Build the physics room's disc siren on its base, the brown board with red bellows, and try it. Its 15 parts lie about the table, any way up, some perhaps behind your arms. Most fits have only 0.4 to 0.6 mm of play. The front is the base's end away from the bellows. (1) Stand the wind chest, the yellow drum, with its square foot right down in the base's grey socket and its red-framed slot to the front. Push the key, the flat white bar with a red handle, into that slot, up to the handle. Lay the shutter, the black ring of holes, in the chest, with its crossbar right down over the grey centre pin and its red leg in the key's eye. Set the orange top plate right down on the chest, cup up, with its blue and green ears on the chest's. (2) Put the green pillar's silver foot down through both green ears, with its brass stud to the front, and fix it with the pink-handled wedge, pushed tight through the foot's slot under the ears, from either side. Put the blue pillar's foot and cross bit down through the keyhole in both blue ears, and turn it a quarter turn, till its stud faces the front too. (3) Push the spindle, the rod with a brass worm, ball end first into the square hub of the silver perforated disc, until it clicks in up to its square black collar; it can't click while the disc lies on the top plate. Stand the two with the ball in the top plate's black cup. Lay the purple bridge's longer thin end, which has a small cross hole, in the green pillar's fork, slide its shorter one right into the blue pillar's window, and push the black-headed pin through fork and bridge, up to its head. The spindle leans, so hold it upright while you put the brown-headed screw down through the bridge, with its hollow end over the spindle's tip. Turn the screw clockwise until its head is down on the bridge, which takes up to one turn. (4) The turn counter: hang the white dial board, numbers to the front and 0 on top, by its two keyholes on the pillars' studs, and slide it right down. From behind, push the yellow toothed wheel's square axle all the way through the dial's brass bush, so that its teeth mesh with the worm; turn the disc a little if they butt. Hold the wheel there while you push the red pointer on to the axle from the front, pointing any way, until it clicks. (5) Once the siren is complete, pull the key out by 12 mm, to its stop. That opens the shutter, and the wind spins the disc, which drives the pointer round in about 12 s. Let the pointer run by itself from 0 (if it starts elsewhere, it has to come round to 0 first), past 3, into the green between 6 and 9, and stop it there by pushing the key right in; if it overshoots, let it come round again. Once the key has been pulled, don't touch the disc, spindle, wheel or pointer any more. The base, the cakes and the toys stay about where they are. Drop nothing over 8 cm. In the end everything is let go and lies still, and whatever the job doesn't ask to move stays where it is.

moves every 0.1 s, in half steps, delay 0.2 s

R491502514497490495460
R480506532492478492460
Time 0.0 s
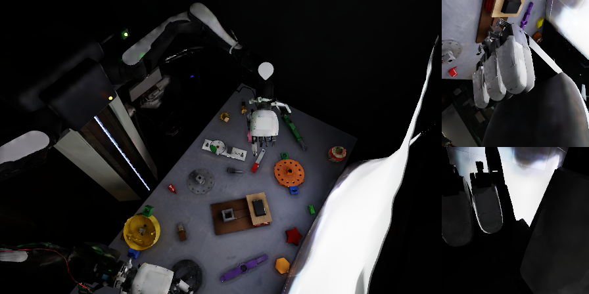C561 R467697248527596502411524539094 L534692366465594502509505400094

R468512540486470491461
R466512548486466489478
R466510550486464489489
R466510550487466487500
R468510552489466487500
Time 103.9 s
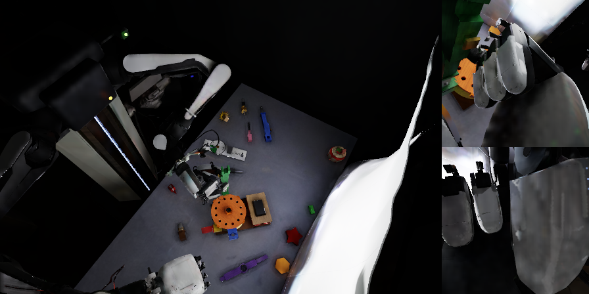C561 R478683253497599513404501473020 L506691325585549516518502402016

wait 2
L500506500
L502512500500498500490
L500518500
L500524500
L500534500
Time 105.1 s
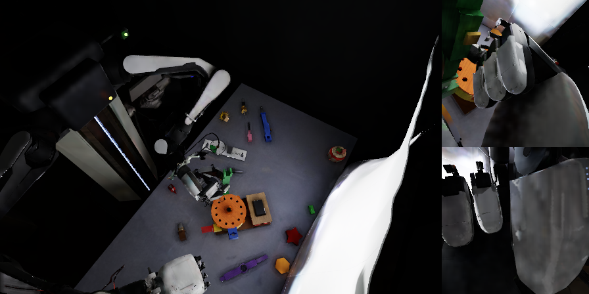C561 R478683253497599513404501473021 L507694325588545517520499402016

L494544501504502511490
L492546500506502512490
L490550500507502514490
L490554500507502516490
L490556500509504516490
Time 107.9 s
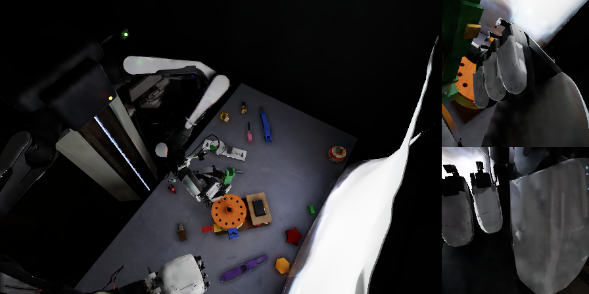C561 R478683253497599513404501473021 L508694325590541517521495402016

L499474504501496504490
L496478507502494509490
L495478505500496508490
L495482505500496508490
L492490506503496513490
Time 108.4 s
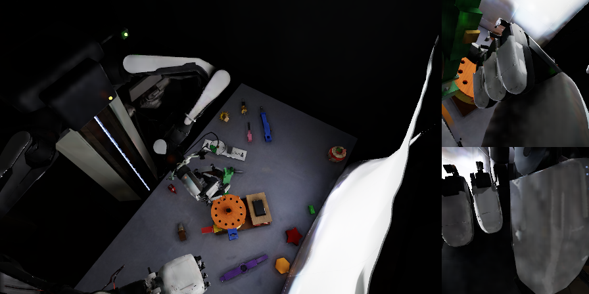C561 R478683253497599513404501473021 L507690325586547519522499403016

L493494503502498509490
L495498503
hold
hold
hold
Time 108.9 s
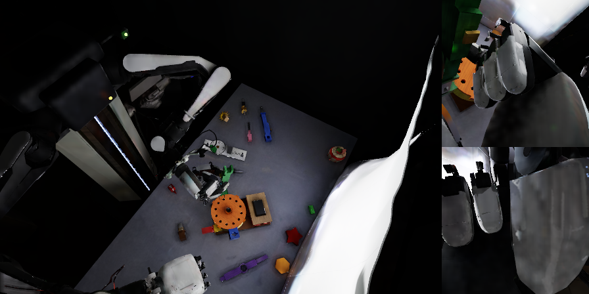C561 R478683253497599513404501473021 L506689326584550520523500403016

hold
L498500502501498494490
L496500501501496488490
L492500498499496485490
L487502493499498487490
L489502493498500491490
L493502494
L497502495
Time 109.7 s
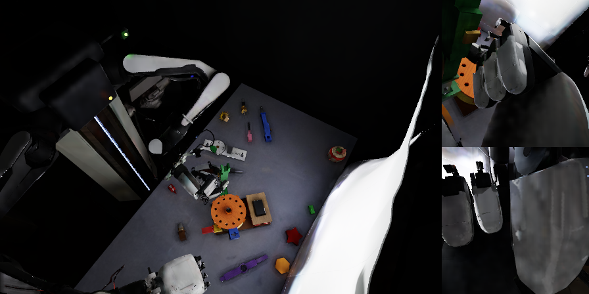C561 R478683253497599513404501473021 L505689326588542523526498403016

hold
hold
hold
L500496498
L500494498498502498490
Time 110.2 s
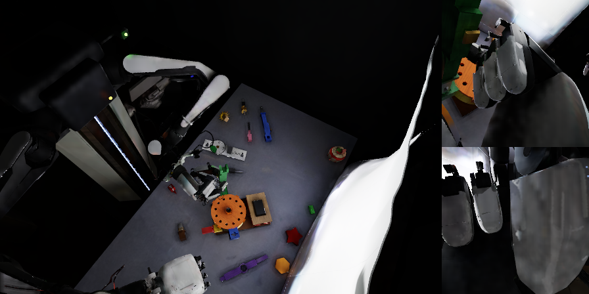C561 R478683253497599513404501473021 L505689326588542522526498403016

L500496498
hold
hold
hold
hold
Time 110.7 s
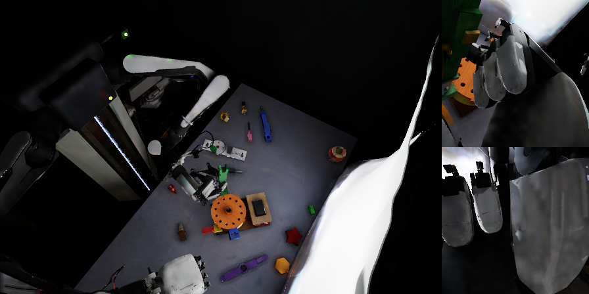C561 R478683253497599513404501473021 L504688325589541521524497403016

L502500500
L503502503
L503502503
hold
L502502500
L502504500
L502506500
L500506500
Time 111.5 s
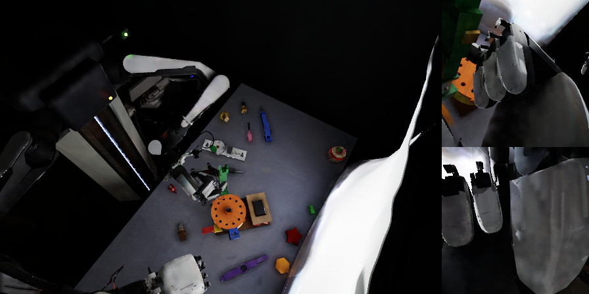C561 R478683253497599513404501473021 L505689325589541521525497403016

L500508500
L500508500
L502510498
L500512498
L500510500
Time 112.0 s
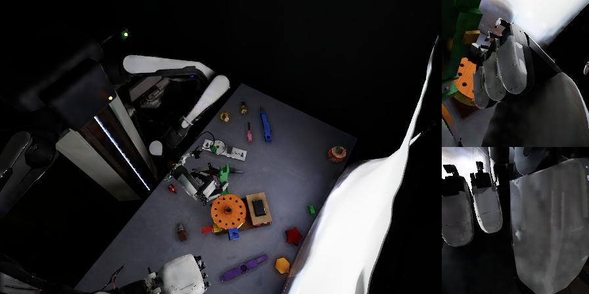C561 R478683253497599513404501473021 L505690326589541521525496403016

L498506500
L498504500
L498504500
L498504500
L498504500
hold
L500506500500502498490
L504506501500504498490
L504514501
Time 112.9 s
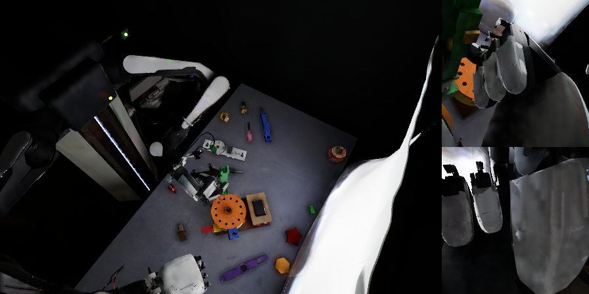C561 R478683253497599513404501473021 L505691326589540521524496403016

L502518500
L502524500
L502528500
L500530500
L500532500
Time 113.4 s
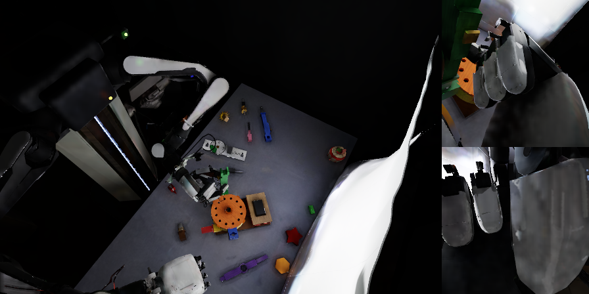C561 R478683253497599513404501473021 L506694326590538520523495403016

L498526500
L498514500
L500514500
L500514500
L500514500
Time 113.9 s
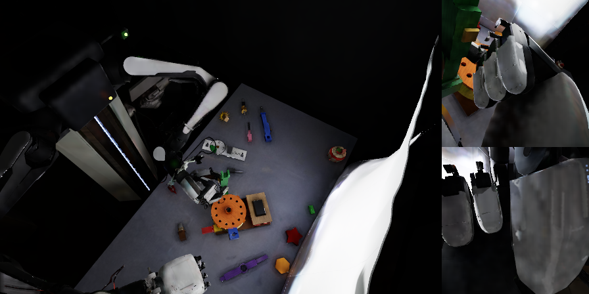C561 R478683253497599513404501473021 L506700326590539520523496403016

L500512500
L500510500
L498508500
L498504500
hold
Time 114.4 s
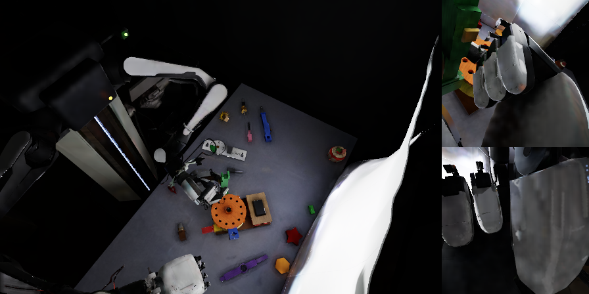C561 R478683253497599513404501473021 L506702326590539520523496403016

hold
hold
L500502500500500502525
L500502500500500502525
L500502500500500500519
L500498500500500500512
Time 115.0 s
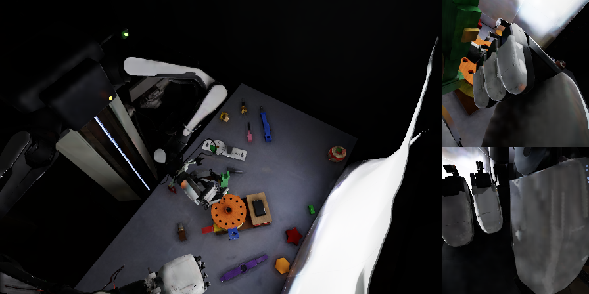C561 R478683253497599513404501473021 L506703325590540520523496403026

L500500500500500500508
L500498500500500500506
L502498500500500500505
L500498500500500500505
hold
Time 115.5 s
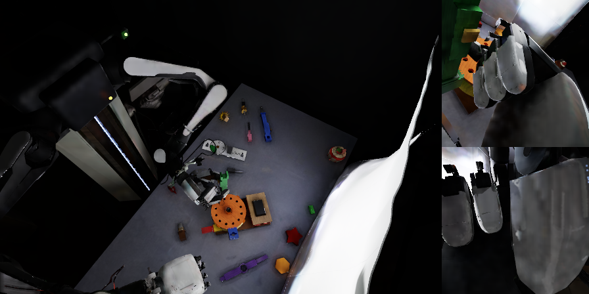C561 R478683253497599513404501473021 L506703326590539520524497403032

L482492496
L465484492
L446484469
L436488450
L435494444
L452520485496506509500
L471542526494506517500
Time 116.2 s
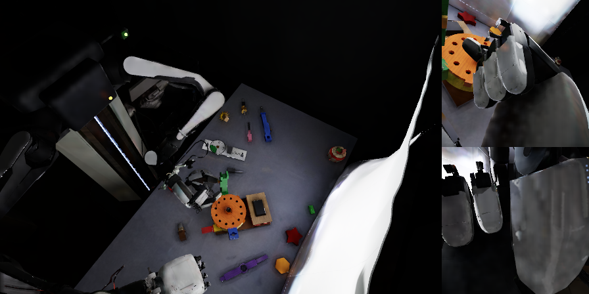C561 R478683253497599513404501473021 L496699320590539521524497403032

L487554555496506518500
L500546564496504516500
L507538567496504516500
L511536570498504518500
L513522552500502510500
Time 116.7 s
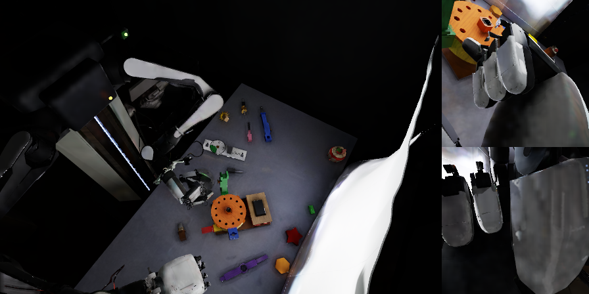C561 R478683253497599513404501473021 L492712331582556513520494402032

L518512555501500515500
L518512564499498524500
L519508562501498521500
L531484561503490521500
L538464560502482527500
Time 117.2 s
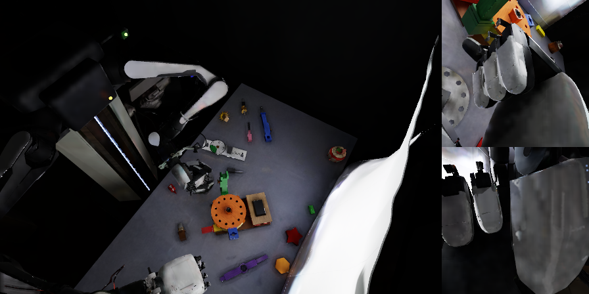C561 R478683253497599513404501473021 L493717343569571513521497402032

L545452562501472523500
L551448563503466515500
L548464567502460511500
L544476568502458509500
L544492570503458507500
